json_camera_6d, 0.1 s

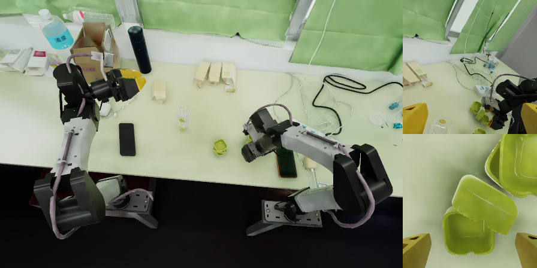R 218 67 900, -7 29 95, 88 -43 20, 73. L -186 -169 676, 90 -37 22, 38 43 -82, 79. Camera 852, 2 -48 -88
{"right": {"position": [0.218, 0.067, 0.900], "rotation": [-0.467, -0.855, 0.224, 0.881, -0.429, 0.200], "gripper": 0.073}, "left": {"position": [-0.186, -0.169, 0.676], "rotation": [-0.205, -0.821, -0.532, 0.382, 0.434, -0.816], "gripper": 0.079}}

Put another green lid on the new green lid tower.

{"right": {"position": [0.218, 0.071, 0.908], "rotation": [-0.484, -0.845, 0.227, 0.872, -0.442, 0.213], "gripper": 0.072}, "left": {"position": [-0.186, -0.169, 0.676], "rotation": [-0.204, -0.821, -0.534, 0.381, 0.435, -0.816], "gripper": 0.078}}
